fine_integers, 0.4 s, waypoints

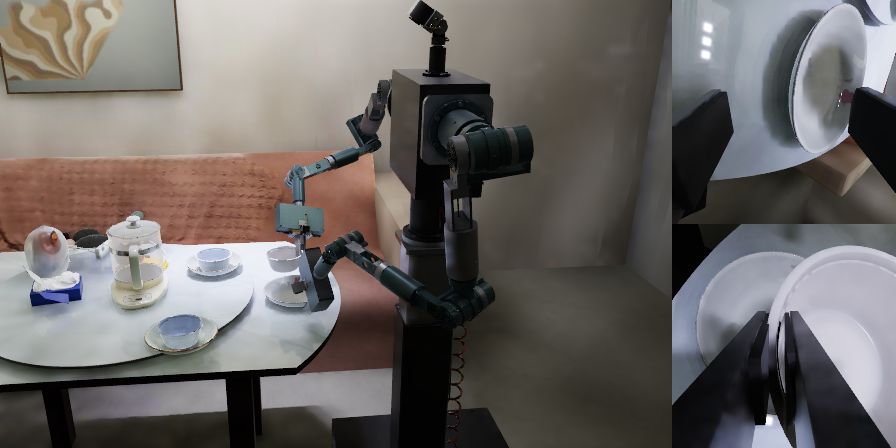R 373 -279 99, 2 66 -75, 94 25 25, 5. L 373 -65 61, 21 -65 -73, 20 -70 69, 60. Base. Head -10 55. Camera 463 1513 852, -10 -93 -34, -99 11 0
37263,-27928,9943,-15024,-21498,-8320,535,37342,-6473,6103,23677,3391,1623,5989,0,0,0,-1736,9580

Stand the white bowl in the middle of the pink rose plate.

35018,-24661,5707,-14081,-21868,-8120,0,37342,-6472,6126,23673,3389,1626,5984,0,0,8,-1723,9569
